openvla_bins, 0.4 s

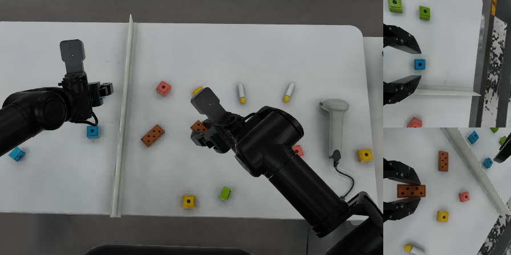R 27 6 1160, -35 -7 93, 71 -67 22, 31. L -267 -106 1174, -7 -20 98, 99 -13 4, 52. Camera 1155, 0 -31 -95

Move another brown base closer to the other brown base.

128 132 143 128 128 129 49 126 129 154 128 127 127 134
